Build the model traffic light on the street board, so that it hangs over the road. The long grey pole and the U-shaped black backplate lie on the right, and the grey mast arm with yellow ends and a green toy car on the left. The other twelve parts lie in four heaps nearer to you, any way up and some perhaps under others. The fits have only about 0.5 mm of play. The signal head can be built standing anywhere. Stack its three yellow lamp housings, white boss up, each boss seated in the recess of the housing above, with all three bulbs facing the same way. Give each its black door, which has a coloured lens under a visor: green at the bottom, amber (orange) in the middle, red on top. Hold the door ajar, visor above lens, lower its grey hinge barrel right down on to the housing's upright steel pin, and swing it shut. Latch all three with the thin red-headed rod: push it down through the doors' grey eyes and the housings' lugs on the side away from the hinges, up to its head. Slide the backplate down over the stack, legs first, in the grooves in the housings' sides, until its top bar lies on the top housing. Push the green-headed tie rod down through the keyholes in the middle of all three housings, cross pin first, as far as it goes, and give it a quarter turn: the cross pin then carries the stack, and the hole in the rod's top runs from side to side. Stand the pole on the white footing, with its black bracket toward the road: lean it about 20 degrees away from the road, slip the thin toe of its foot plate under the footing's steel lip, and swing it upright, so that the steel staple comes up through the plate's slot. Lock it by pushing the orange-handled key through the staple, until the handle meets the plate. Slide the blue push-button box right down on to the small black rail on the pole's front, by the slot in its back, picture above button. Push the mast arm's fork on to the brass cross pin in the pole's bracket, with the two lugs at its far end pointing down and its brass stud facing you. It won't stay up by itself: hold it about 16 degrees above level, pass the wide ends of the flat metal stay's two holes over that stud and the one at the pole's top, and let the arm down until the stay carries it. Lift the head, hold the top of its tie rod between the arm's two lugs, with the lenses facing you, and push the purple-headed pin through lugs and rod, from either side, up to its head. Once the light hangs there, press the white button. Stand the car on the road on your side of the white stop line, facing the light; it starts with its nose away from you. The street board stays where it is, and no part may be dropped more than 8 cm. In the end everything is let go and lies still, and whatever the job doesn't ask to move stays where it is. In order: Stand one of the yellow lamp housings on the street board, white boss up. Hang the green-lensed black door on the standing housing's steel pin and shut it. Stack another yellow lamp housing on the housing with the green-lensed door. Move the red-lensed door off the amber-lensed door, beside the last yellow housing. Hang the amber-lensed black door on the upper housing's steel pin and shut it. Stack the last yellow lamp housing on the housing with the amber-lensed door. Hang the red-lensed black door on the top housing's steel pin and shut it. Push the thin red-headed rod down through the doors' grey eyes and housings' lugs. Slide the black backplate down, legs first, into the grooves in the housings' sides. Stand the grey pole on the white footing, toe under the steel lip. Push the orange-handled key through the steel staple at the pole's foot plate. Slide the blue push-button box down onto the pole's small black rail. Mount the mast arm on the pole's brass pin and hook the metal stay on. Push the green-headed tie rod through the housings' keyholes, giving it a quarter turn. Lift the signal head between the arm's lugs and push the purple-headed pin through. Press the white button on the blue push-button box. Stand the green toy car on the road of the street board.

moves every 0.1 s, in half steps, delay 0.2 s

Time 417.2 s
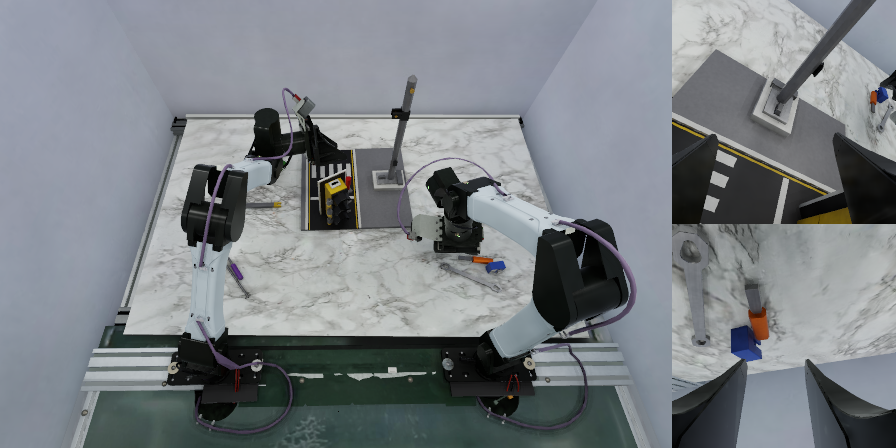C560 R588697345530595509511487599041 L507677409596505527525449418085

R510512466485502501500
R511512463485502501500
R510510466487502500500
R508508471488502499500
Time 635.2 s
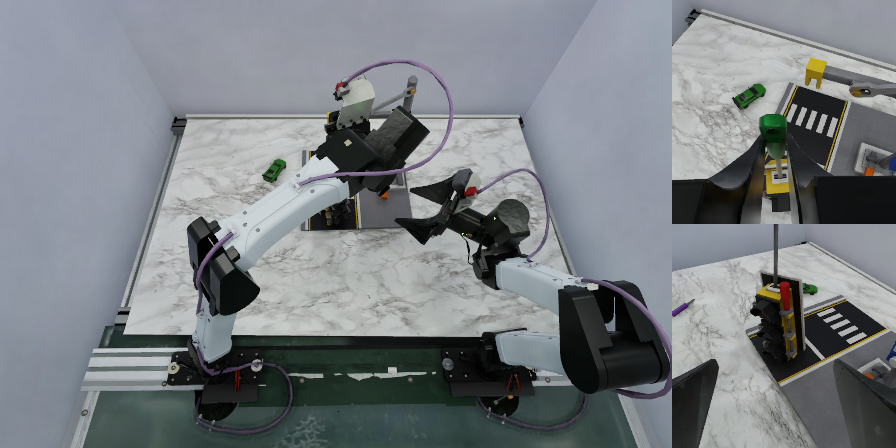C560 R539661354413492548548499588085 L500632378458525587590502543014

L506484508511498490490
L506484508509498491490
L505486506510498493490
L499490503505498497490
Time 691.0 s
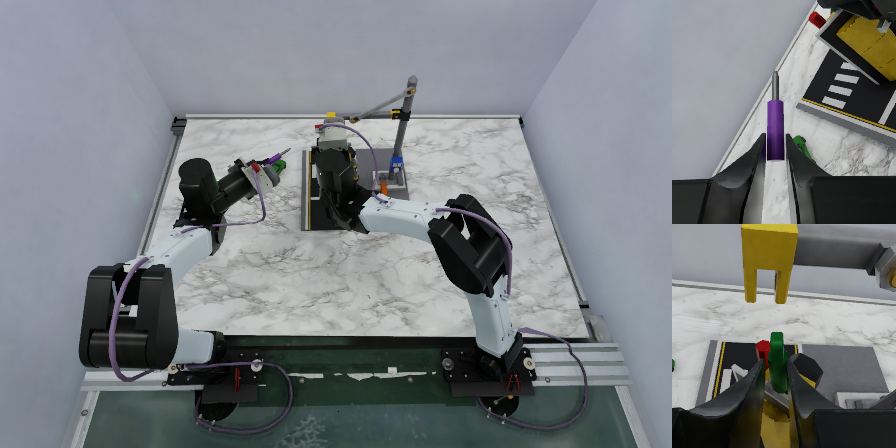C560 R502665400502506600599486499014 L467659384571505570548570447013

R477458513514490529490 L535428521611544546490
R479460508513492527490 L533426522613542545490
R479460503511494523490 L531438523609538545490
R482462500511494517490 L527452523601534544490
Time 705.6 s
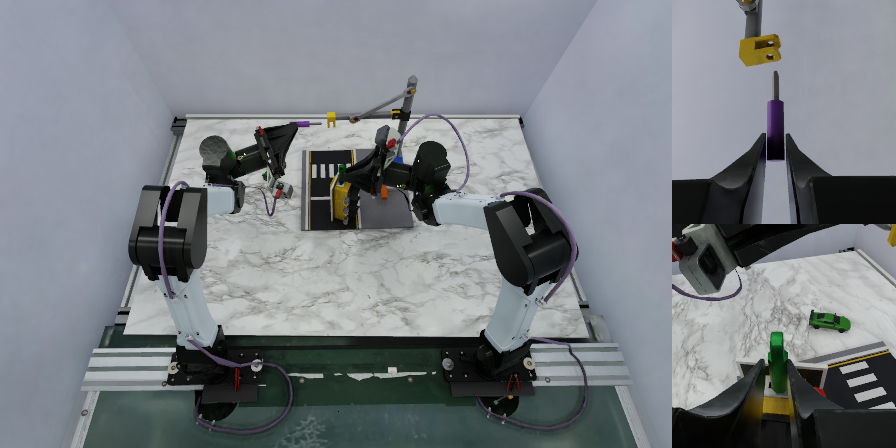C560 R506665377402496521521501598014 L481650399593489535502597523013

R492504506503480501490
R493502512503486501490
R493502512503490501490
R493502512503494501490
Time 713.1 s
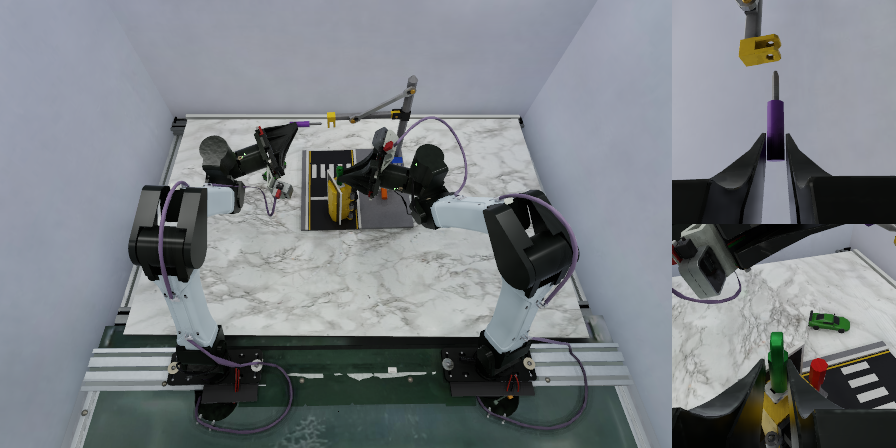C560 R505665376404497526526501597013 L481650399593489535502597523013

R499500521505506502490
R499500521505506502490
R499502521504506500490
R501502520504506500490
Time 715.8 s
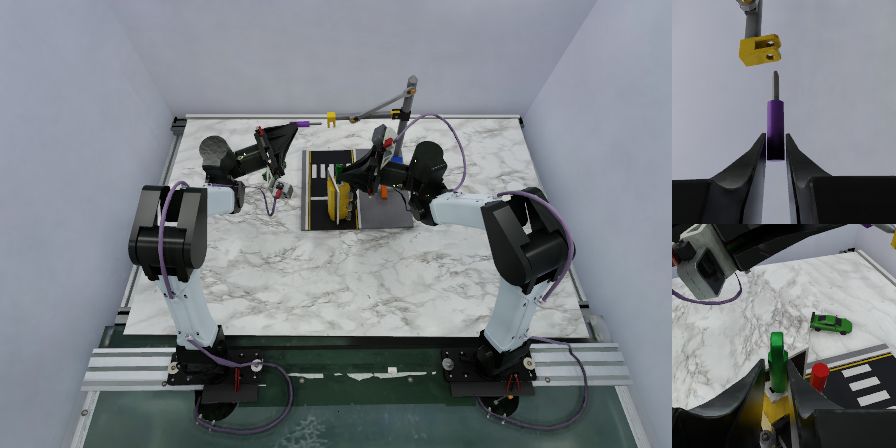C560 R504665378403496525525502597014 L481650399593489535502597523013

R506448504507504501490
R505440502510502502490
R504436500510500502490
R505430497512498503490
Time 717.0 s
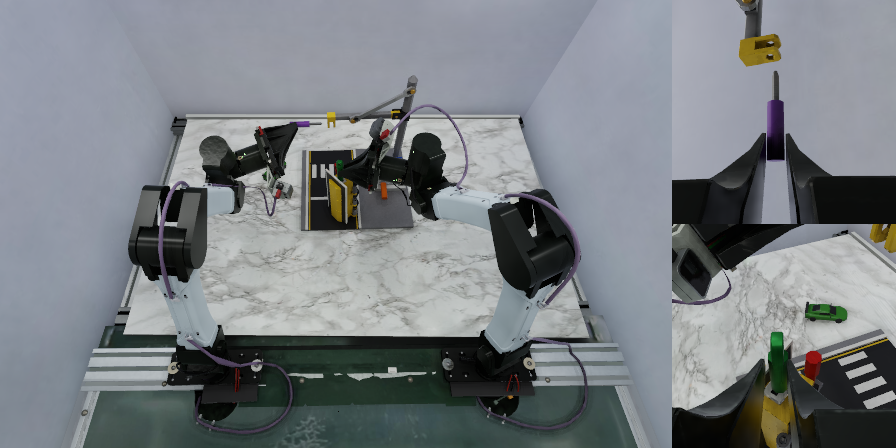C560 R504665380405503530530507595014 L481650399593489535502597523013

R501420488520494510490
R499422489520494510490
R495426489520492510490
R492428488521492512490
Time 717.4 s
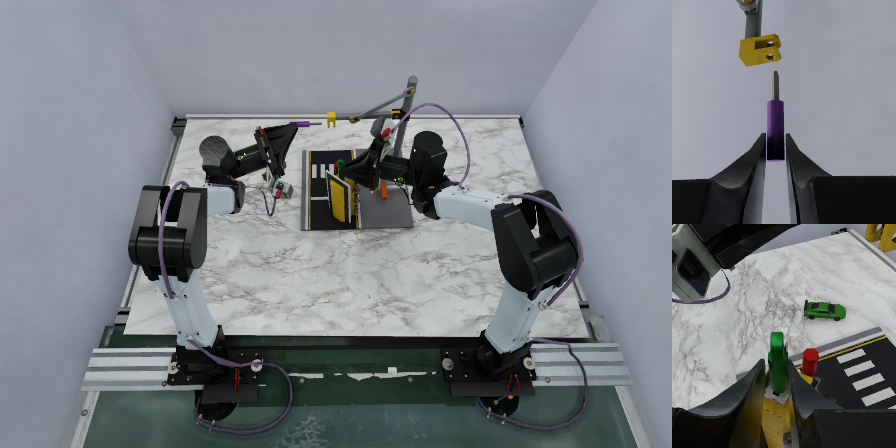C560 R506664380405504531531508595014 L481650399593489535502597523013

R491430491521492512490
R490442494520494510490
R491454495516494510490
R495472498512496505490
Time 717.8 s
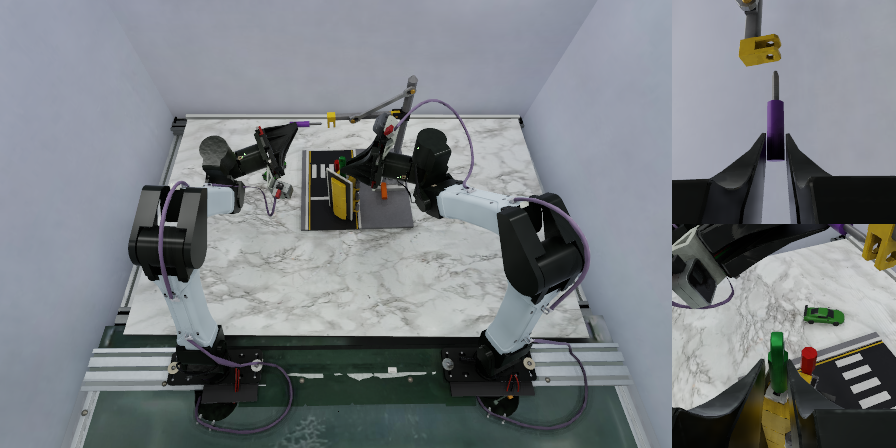C560 R506659379404501529529504596014 L481650399593489535502597523013

R498488501504498505490
hold
R499504503
R499506503
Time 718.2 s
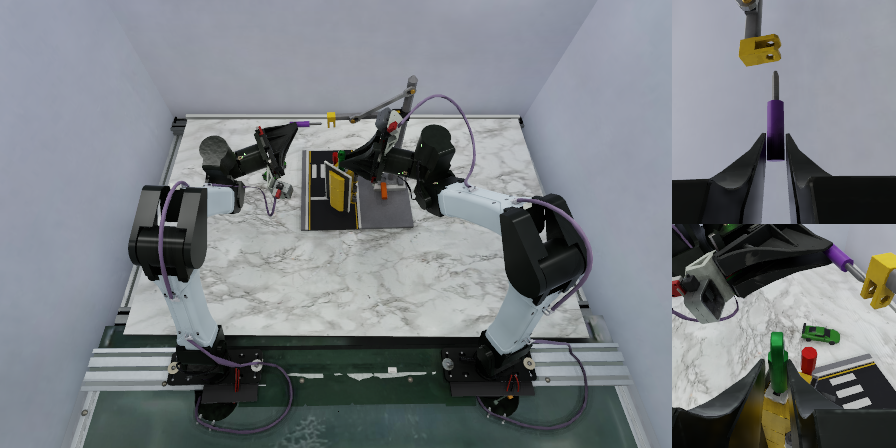C560 R505654379404496527527500596014 L481650399593489535502597523013

R500510504
R500510504
R500510504
R499510503
R501510502
R501510502
R499504507499508498490 L491502495
R497500508500512500490 L480502490502502499490
R498498514500520500490 L467514483497502499490
R499498516500526500490 L458526478493500499490
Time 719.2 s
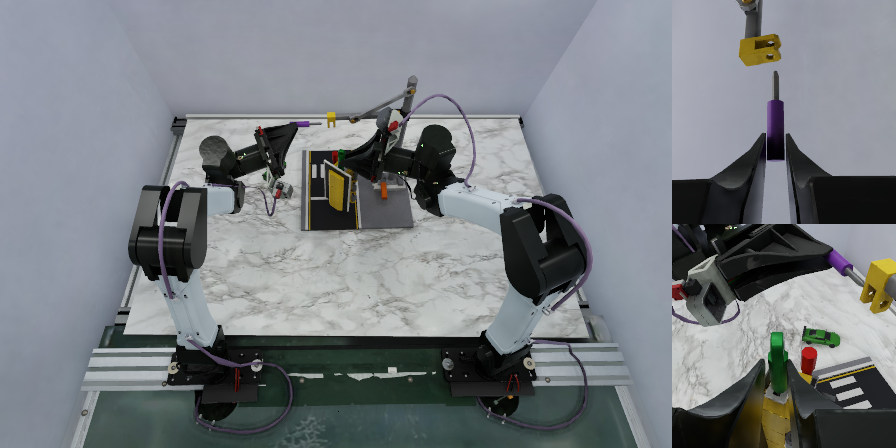C560 R505654379404496528528500596014 L480650399593489535502597523013

R498498514500532500490 L469546473481498498490
R499498512500534500490 L481554469475496499490
R503498507500540500490 L495552462472498498490
R508502507499542498490 L500544460472498498490
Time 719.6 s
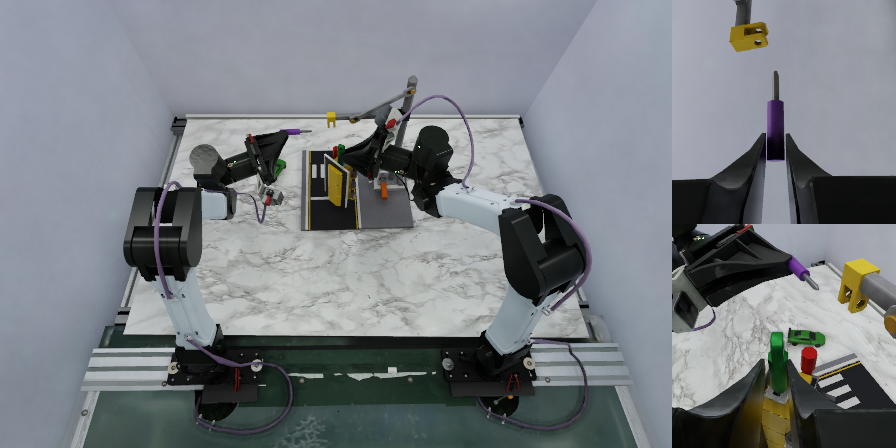C560 R504653383408495539539500592014 L475657395593492537502599516013

R510506506499544498490 L501540462474498497490
R511506508499544498490 L502544463472496498490
R511508508501544497490 L501540470477496498490
R512508507501544497490 L503532474479496499490
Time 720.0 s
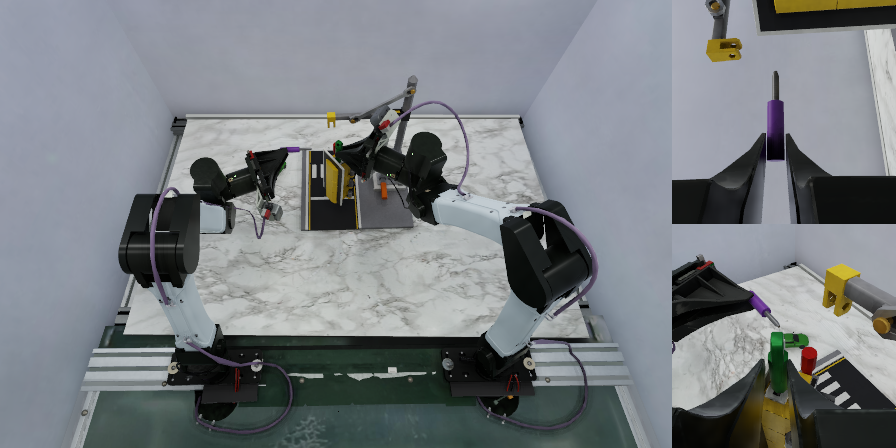C560 R503652384417495555555502584014 L475663389592496538503600505013

R514506506503544496490 L503518488488498499490
R516502506503544496490 L504510494491498500490
R517498503504544498490 L502504499495498498490
R517496503505544497490 L504504498
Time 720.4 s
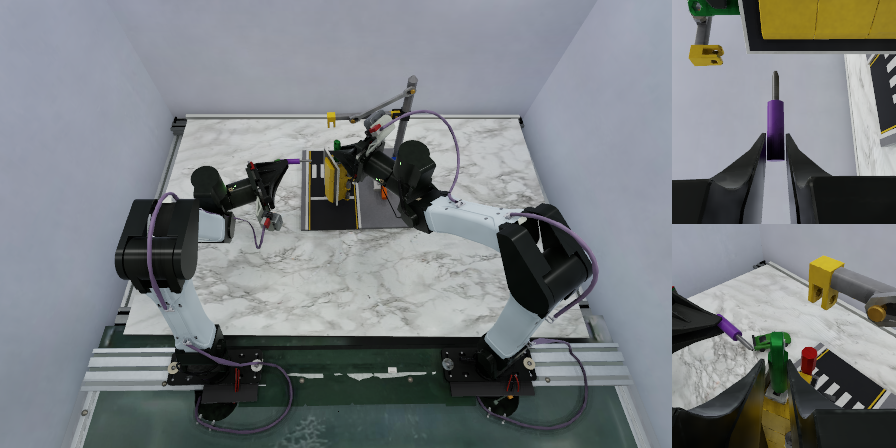C560 R502654386428496569569503572014 L474667385592498539503600498013

R517496503505544497490 L504502498
R519496502505544497490 L504502498
R518496505505544497490
R517498507505544497490
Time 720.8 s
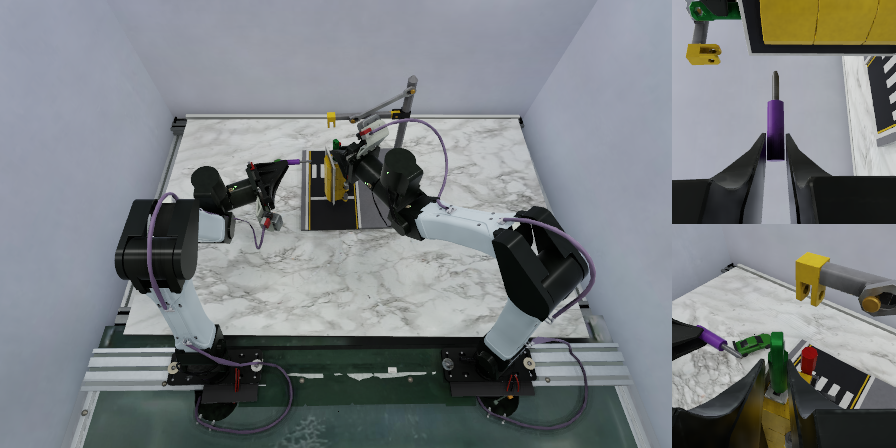C560 R501654387442497581581502558014 L474668385592498539503600497013

R515500508505544497490
R511502513504544498490
R505504515504544498490
R502508517504544498490
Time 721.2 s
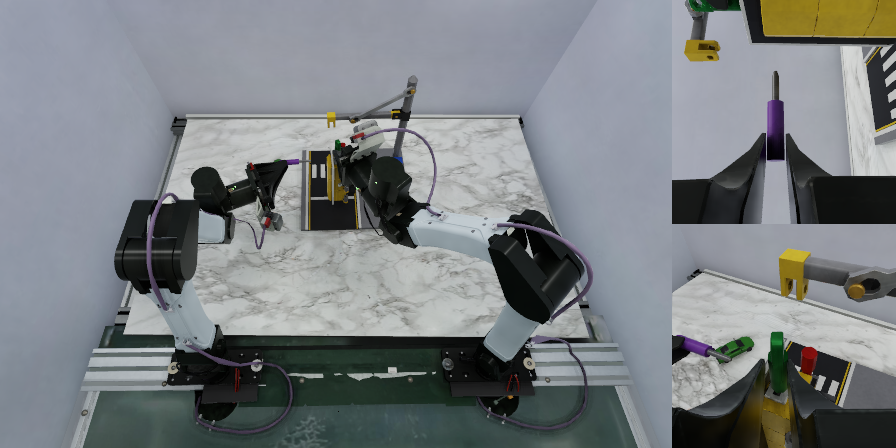C560 R503654387458497591591501542014 L474667386591498540504600496013

R500514513504540498490
R499516512504538498490
R498516510504534498490
R495512509504530498490
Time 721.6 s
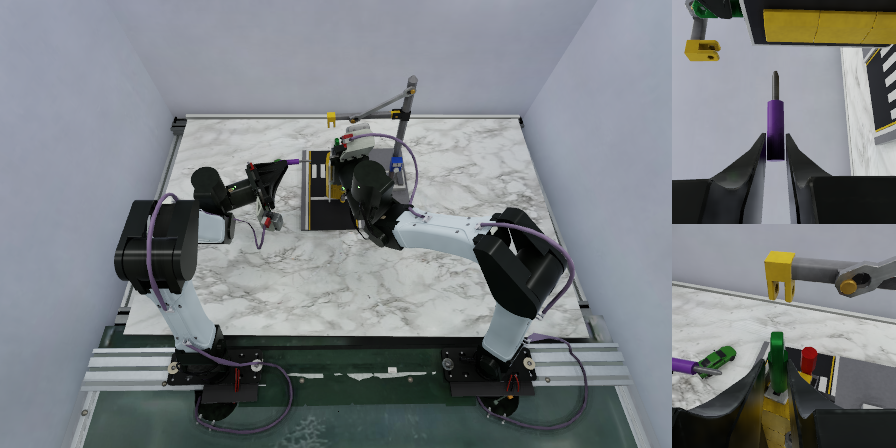C560 R502655389475497597597501525014 L474667385592498540504600496013

R495510507504526498490
R492510506504522498490
R488512508503518496490
R487516511502512495490
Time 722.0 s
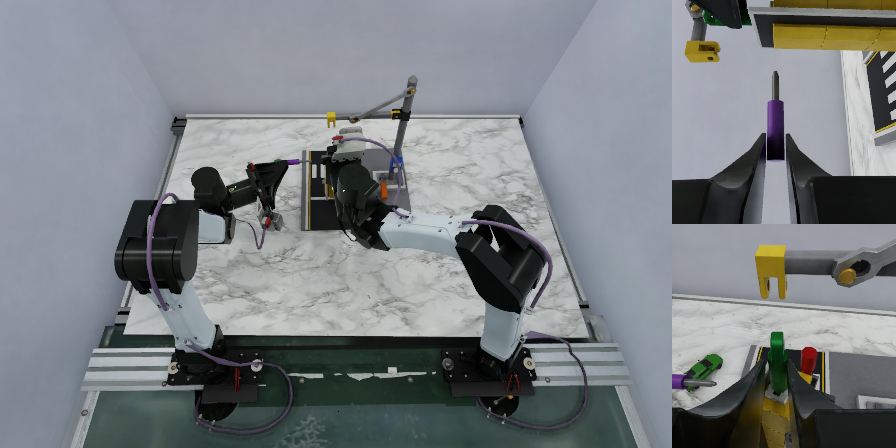C560 R501656390488496599599502513014 L474667385592498540504600496013

R489520514502508495490
R491520518501504493490
R492520520501502493490
R493518521501502493490
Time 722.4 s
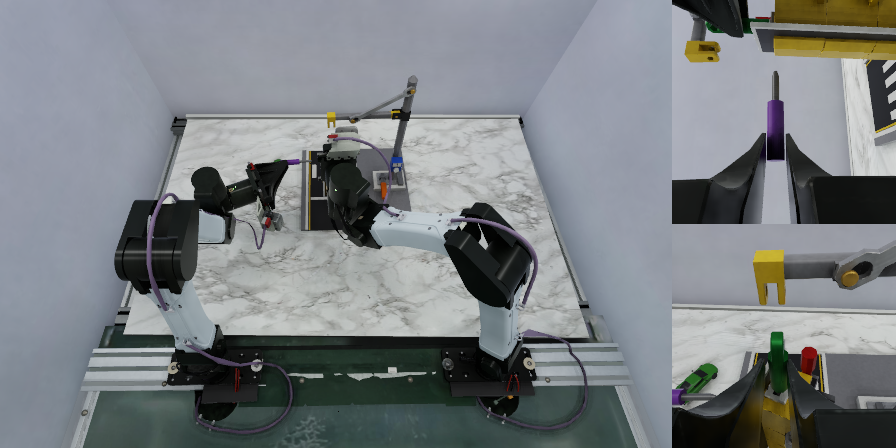C560 R500657392493495600600502507014 L474667385592498540504600496013

R494516521
R494516521
R498516523499500494490
R502518526499500494490
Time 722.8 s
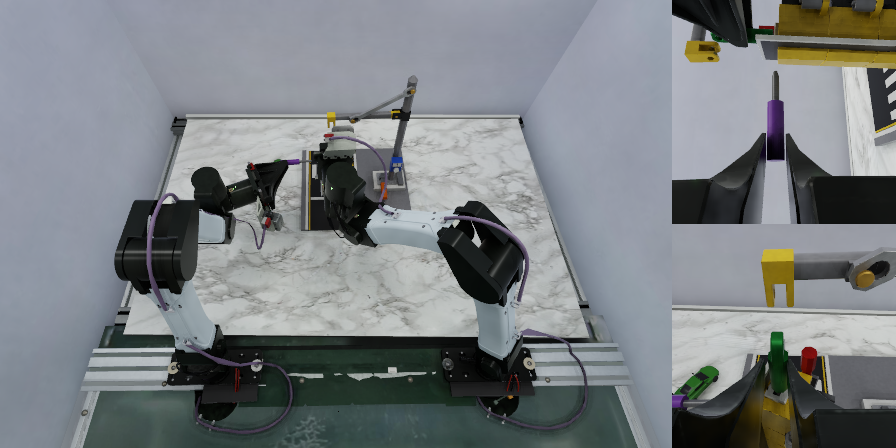C560 R498657394493495600600502507014 L474667385592498540504600496013

R502518526499500494490
R497522526498498492490
R493524523498496492490
R491524522498496492490
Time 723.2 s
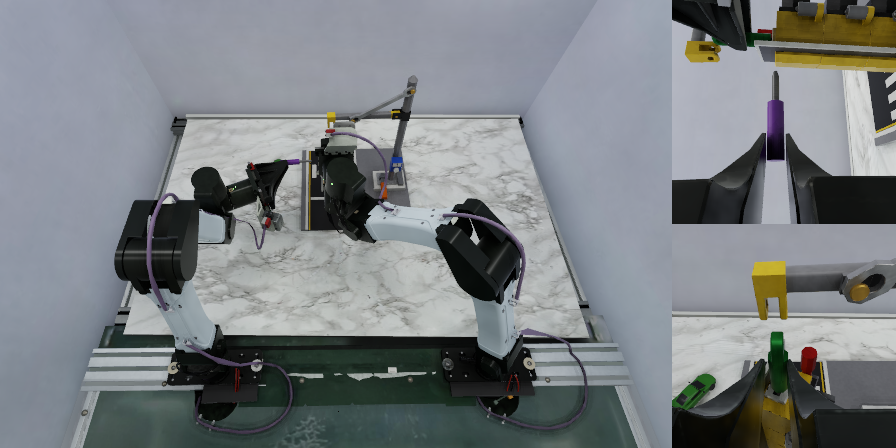C560 R500657397495494600600503505014 L474667385592498540504600496013

R490522520498496492490
R491520522498496492490
R491520518498496492490
R491522513497496490490
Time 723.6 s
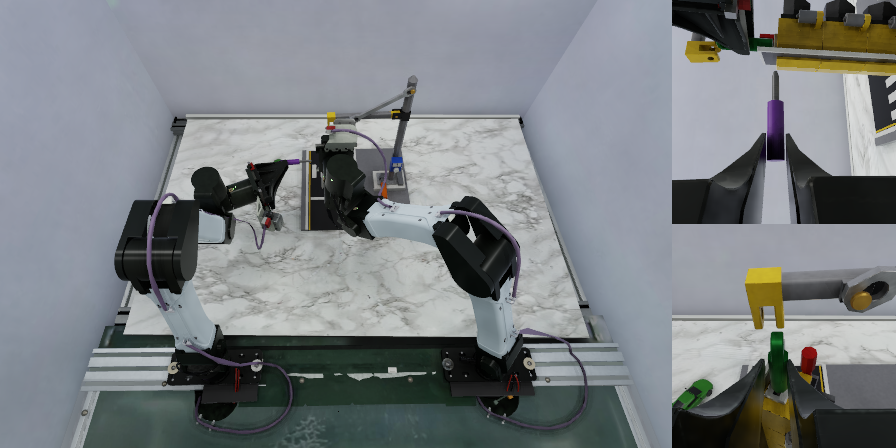C560 R499657399496493600600503504014 L474667385592498540504600496013

R491524509496496491490
R490524507496494491490
R492524506496494491490
R492524506496494491490
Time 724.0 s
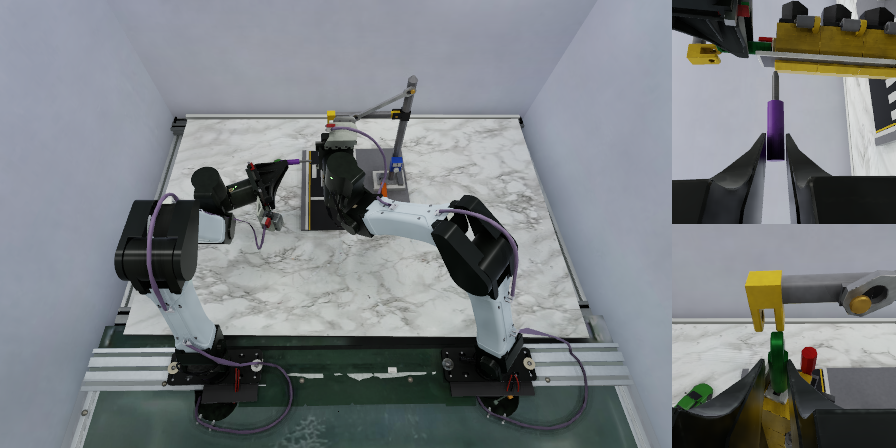C560 R499657400496493600600504504014 L474667385592498540504600496013

R492522506496496491490
R495518504498498492490
R497510504
hold
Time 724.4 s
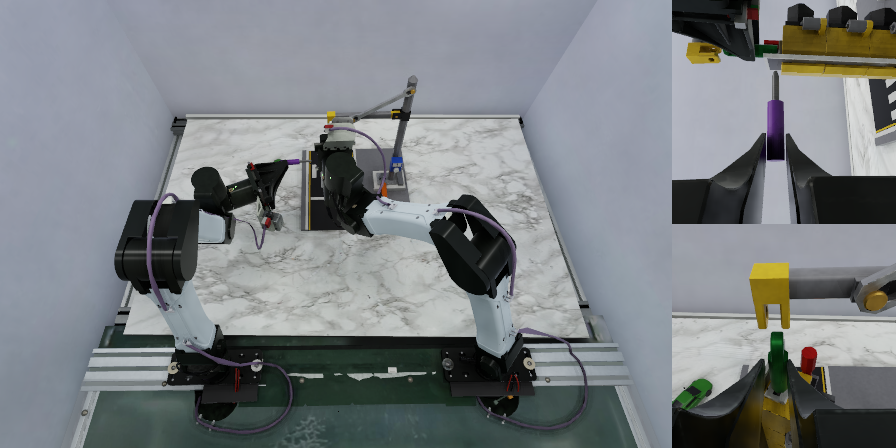C560 R498660401494495600600501506014 L474667385592498540504600496013

R502494499
R504492498
R504492498
R502492499
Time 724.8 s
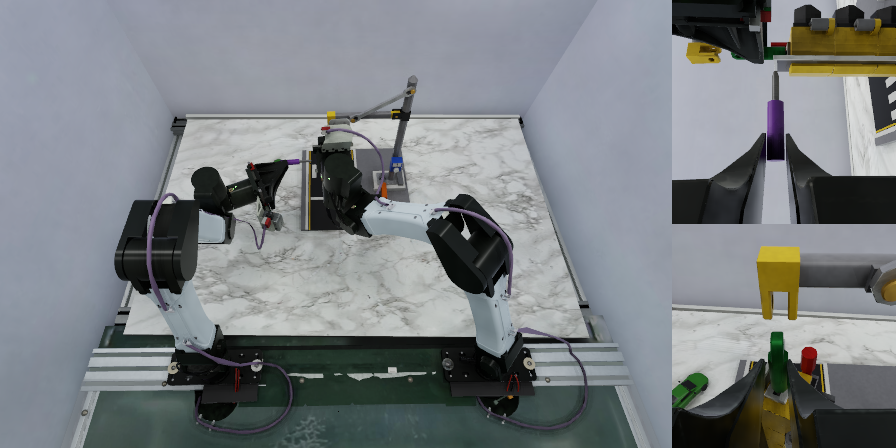C560 R498661401493495600600498507014 L474667385592498540504600496013

R502492499
R502492499
R502492499
R502492499
R502494499
R502494499
R502496499
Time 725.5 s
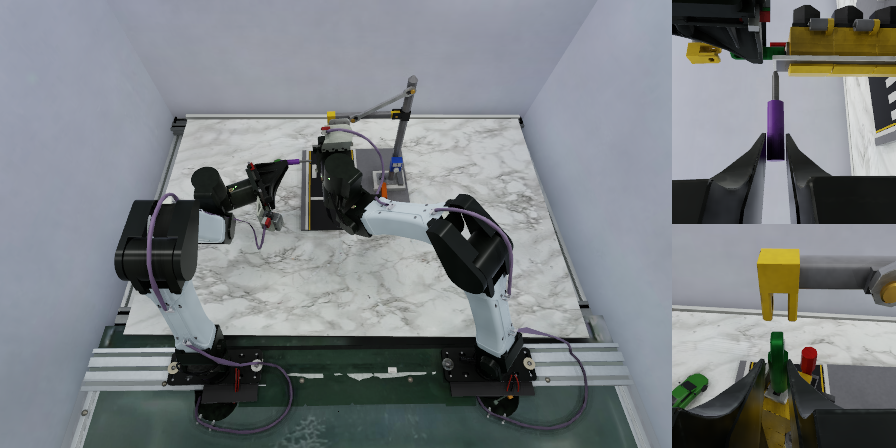C560 R498660401493495600600499507014 L474667385592498540504600496013

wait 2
L508504503
L515506504
L523508507
L524512508
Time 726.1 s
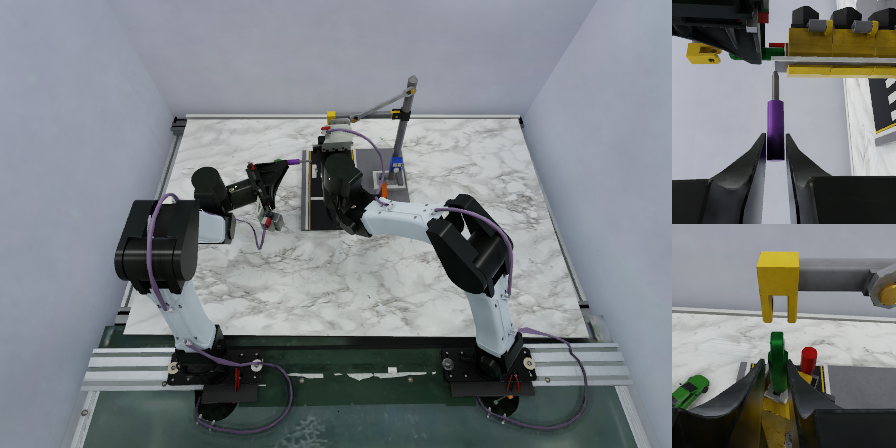C560 R498660401493495600600499507014 L475667385592498540504600496013

L522512514
L521512516
L518514523
L518512527
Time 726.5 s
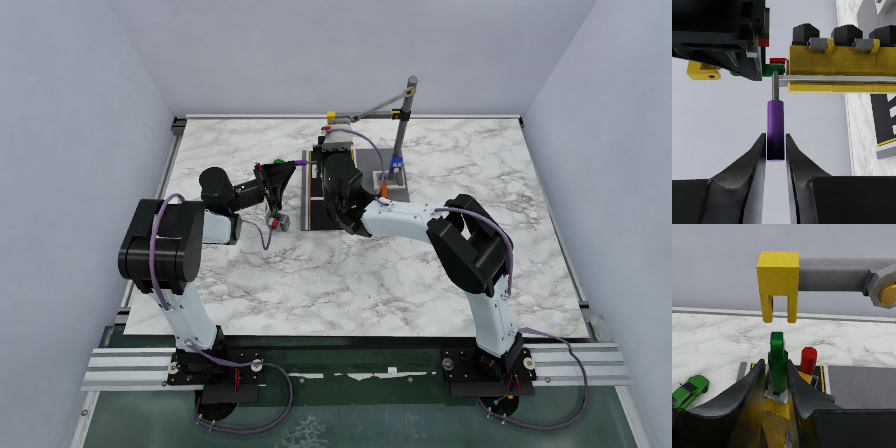C560 R498660401493495600600499507014 L480667385592498538504600496013

L504510536
L492510539
L484512541
L479516539
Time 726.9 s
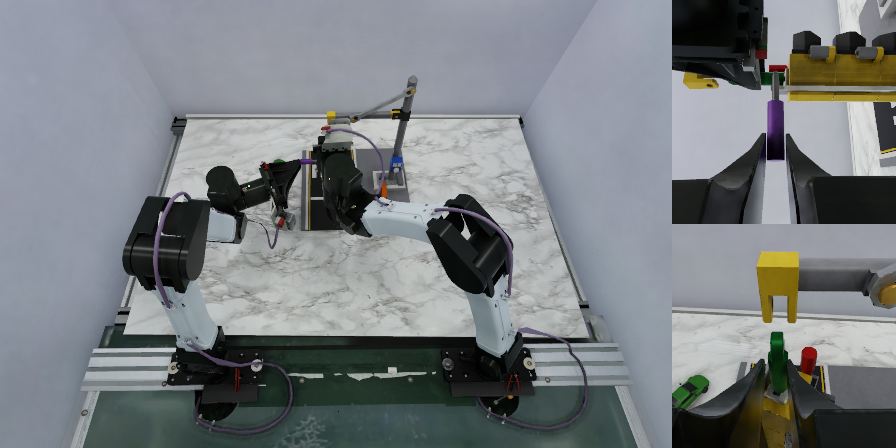C560 R498660401493495600600499507014 L482667387592497538504600498013

L479516539494498501490
L475516541494496501490
L476516543494496501490
L480518541494498501490
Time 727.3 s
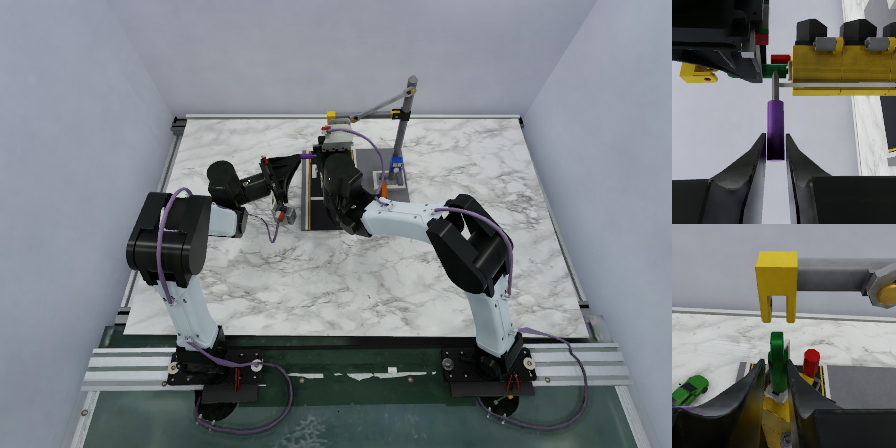C560 R498660401494495600600499506014 L481667391592497539504600499013

L483518539494498501490
L484518537494500501490
L484518532494500501490
L485518529494500501490
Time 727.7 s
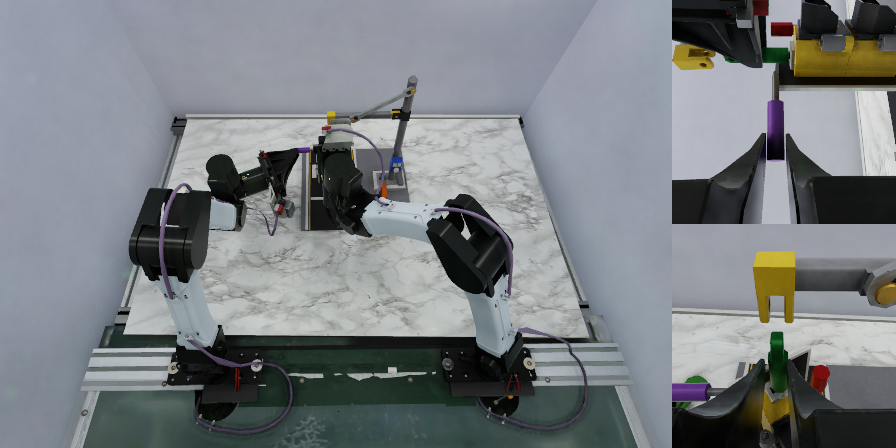C560 R498660401494495600600499506014 L480666395592497540504600499013

L486520522494498501490
L486520518494498501490
L487520515494498501490
L487520515494498501490
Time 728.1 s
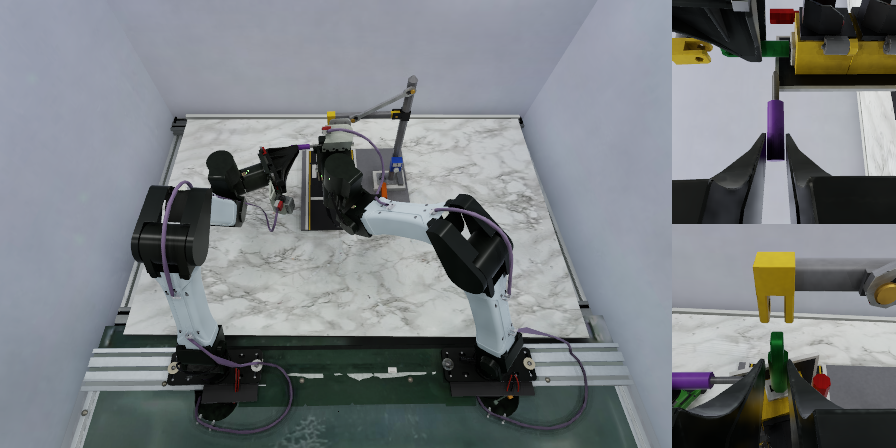C560 R498660401494495600600499506014 L480666396592497540504600499013

L487520515494498501490
L486518513494498501490
L491510509
L497502504
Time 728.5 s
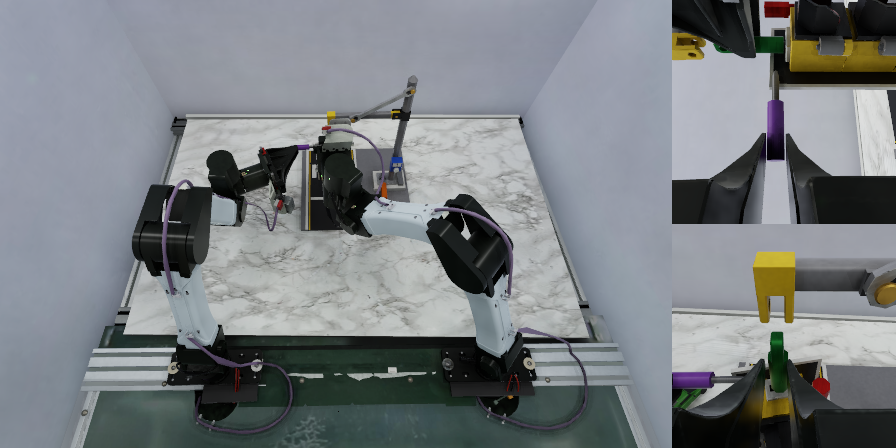C560 R498660401494495600600499506014 L479669398591498541504600496013

L502496499
L504496498
L503498496
L503498496
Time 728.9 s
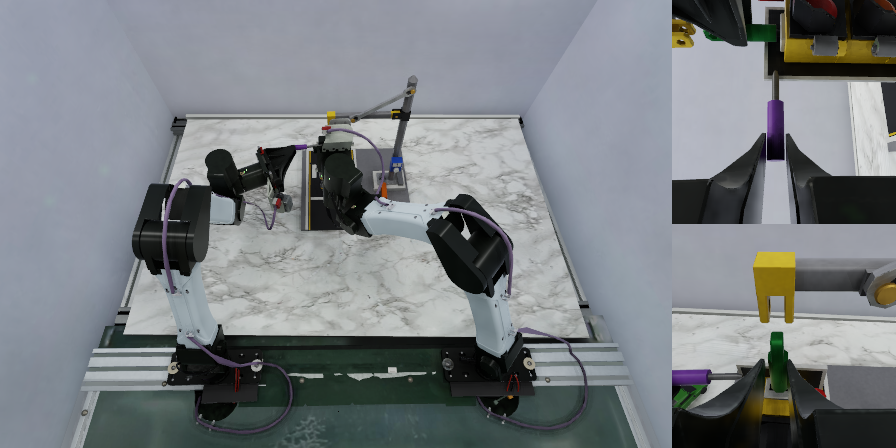C560 R498660401494495600600499506014 L478669399591499541504600496013

hold
L489496496
L477494493
L471476494507500501490
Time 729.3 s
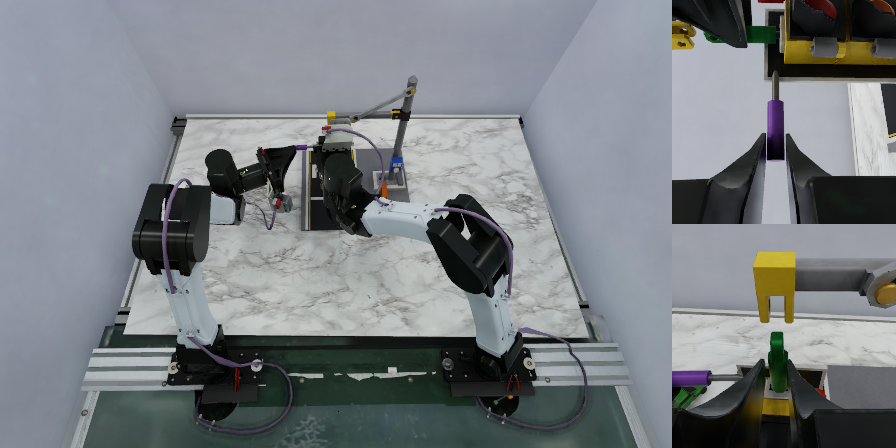C560 R498660401494495600600499506014 L478669398591499540504600496013

L471456494513500500490
L488434493521502501490
L503414492530504501490
R500498500 L516394492537504502490
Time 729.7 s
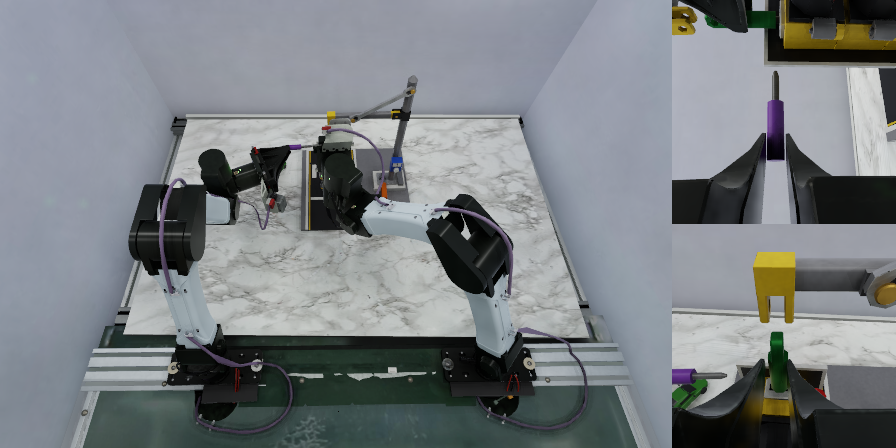C560 R498660401494495600600499506014 L474669399591499541503600496013

R501496502 L522386494539504503490
R501494502 L531396491537502502490
R502492504 L538410491532502502490
R502490504500502500490 L544434490523502502490
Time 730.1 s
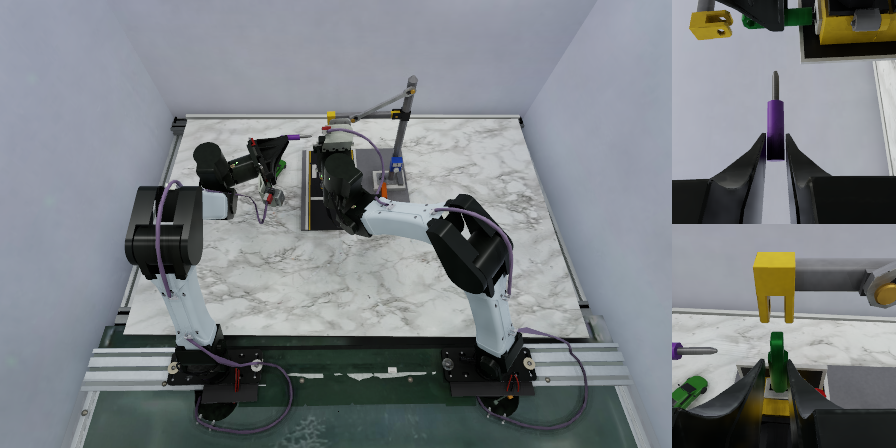C560 R498660401494495600600499506014 L475658399592494539502600510013

R502490504 L540450492516500501490
R503486505 L525460497511496499490
R503482505 L513464498508494498490
R501482506 L504466500508494498490
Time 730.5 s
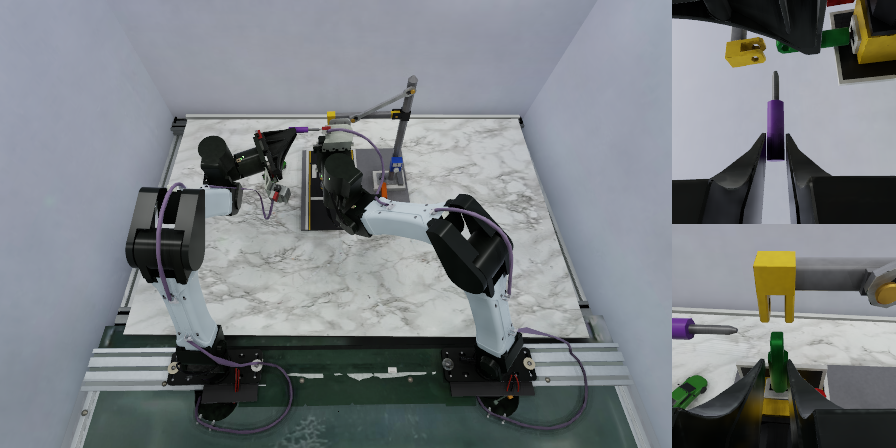C560 R498660401494495600600499506014 L481654398593493535501599516013

R503482505 L504466500508494498490
R503484505 L504464498508496498490
R504488505 L504464498508496498490
R504488505 L504468498507496497490
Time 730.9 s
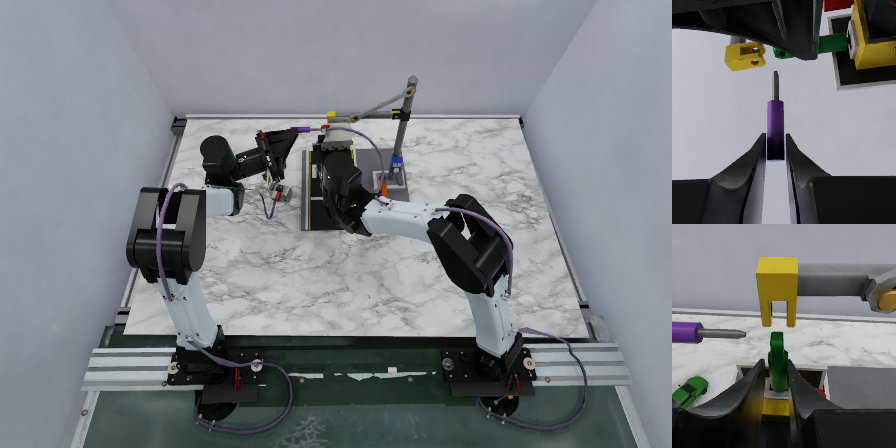C560 R498659401494495600600499506014 L481653398593493536501599517013

R504486503 L504478498
R504488503 L503492501
R504488503
R505492502
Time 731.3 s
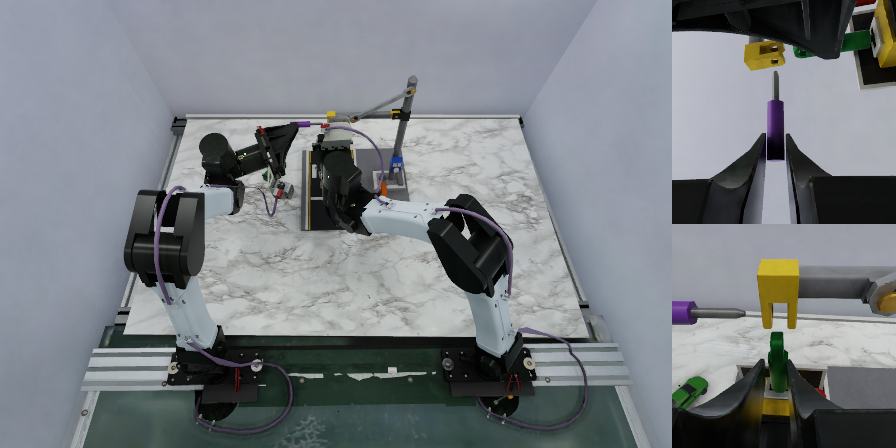C560 R498659401494495600600499506014 L482649398592491537501598520013

R504494500
R504496500
R502496499 L500504500
L500506500
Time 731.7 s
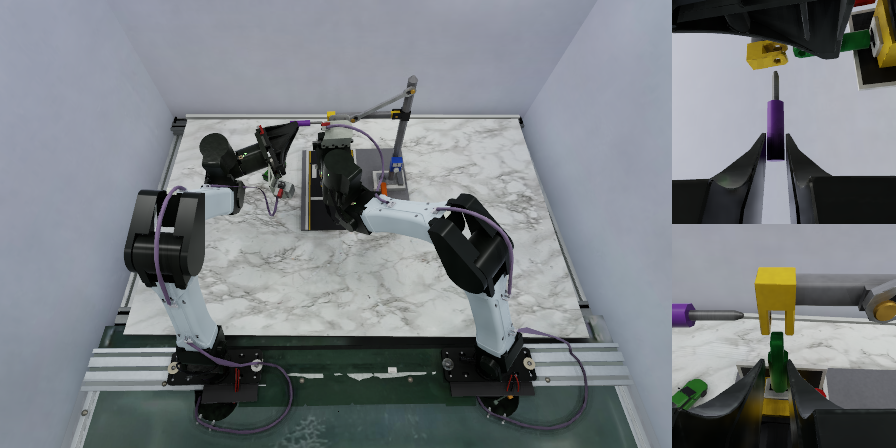C560 R498658402494495600600499506014 L482648398592490537502598521013

L500508500
L500508500
L500508500
R499500498 L500508500
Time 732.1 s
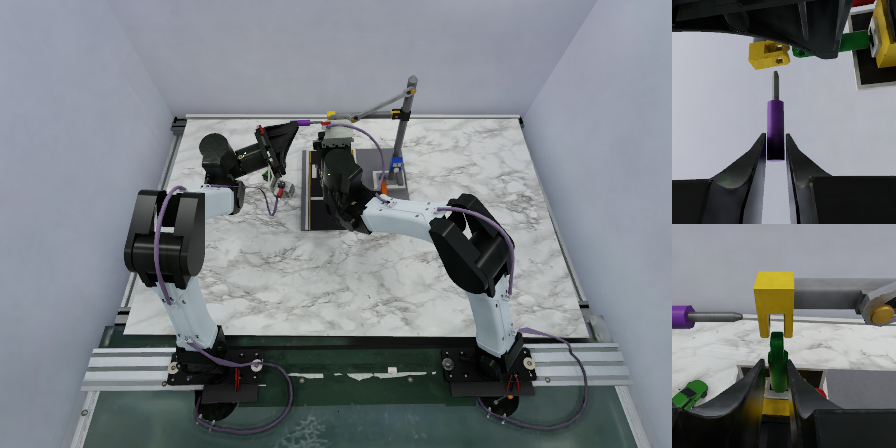C560 R499658402494495600600499506014 L482648398592490537502598521013

R499498498 L500508500
R499496498 L500508500
R499494498 L500508500
R497492499 L503508501
R498490501 L503508501
R498490501 L503508501
R498488501 L503508501
R500488500 L503508501
R500488500 L504508500
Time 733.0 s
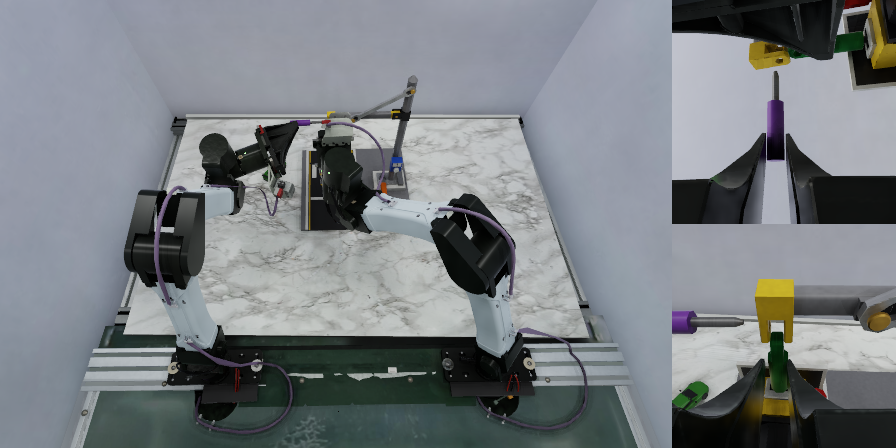C560 R499656402494494600600499506014 L482648398592490537502598521013

R500488500 L504508500
R498488501 L503506501
R498488501 L501504502
R498490501
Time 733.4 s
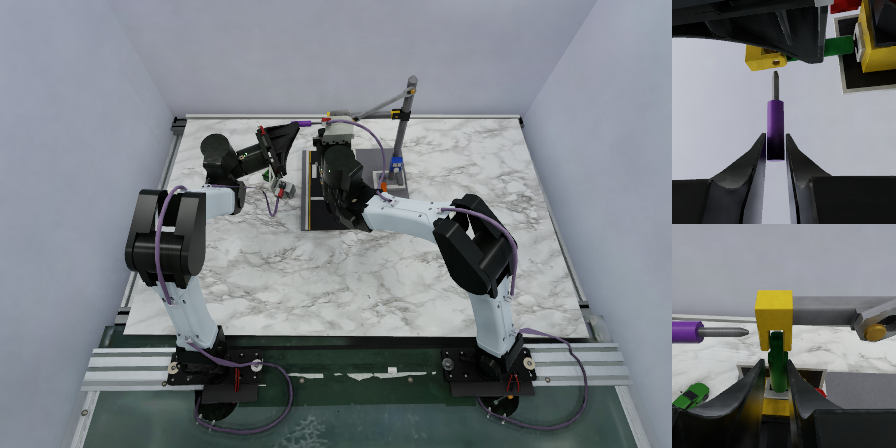C560 R499655402494494600600499506014 L482649398592490537502598520013

R500492500 L501502502
R500492500
R500496500
hold
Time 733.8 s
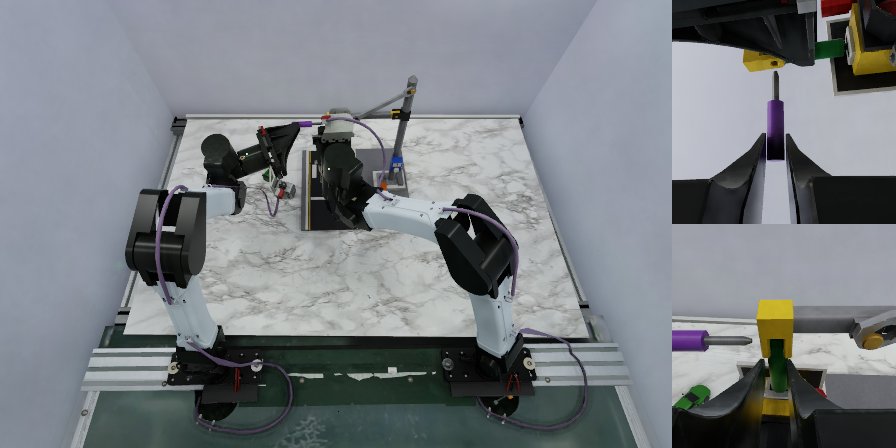C560 R499654402494494600600499506014 L482649398592490537502598520013

hold
hold
R498498501
R500496500 L502500499
R499496498 L504500498
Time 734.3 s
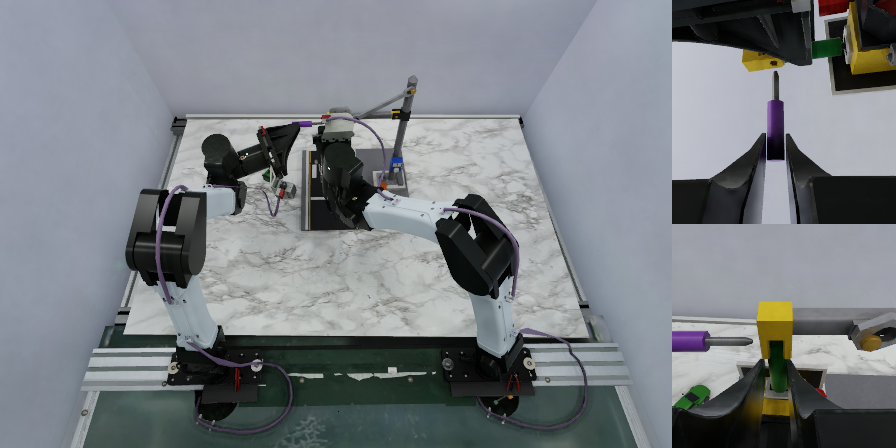C560 R499654402494495600600499506014 L482649398592491537502598520013

L505500497
R499498498 L505498497
R499498498 L504498498
hold
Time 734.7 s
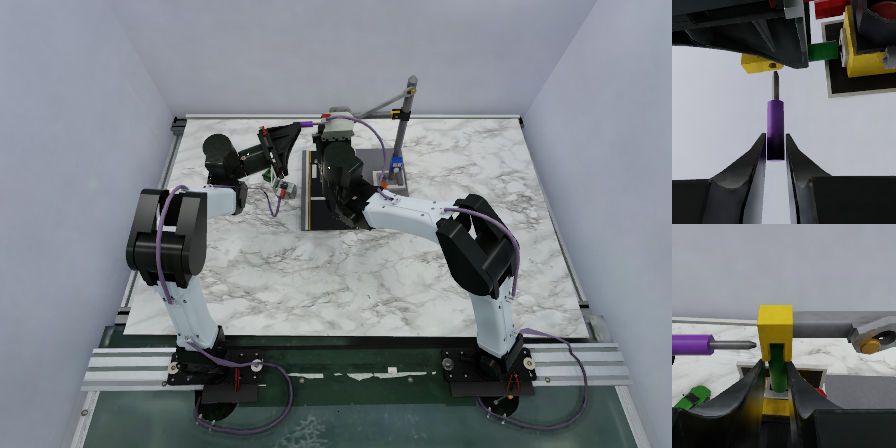C560 R499653402494495600600499506014 L483650398592491537502598520013

R498498496
hold
L499496498
L501496497
L501496497
L501498497
L501496497
L501496497
L499496498
L499496498
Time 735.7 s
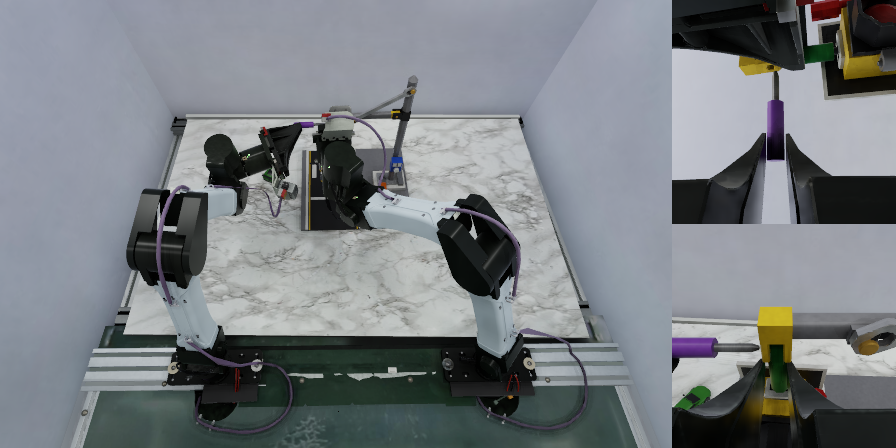C560 R499653402494494600600499506014 L483650398592491537502598520013

L499496498
L499496498
L499494498
L499494498
L499494498
L499494498
L499492498
L500490496
L500490496
R501502497 L500490496
L499496498
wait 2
R502504499
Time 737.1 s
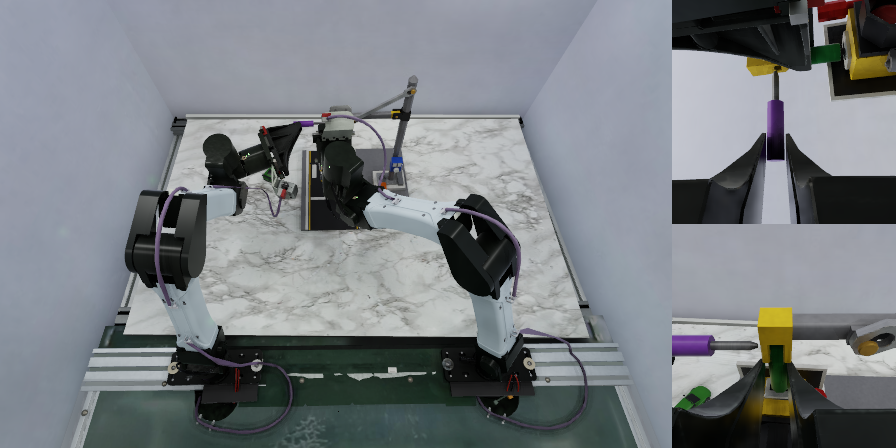C560 R499652402494494600600499506014 L483648398592490537502598521013

R502506499
R502506499
R502506499
R500506500
R500506500
R500504500
R502506499
R502506499
R500504500
R500504500
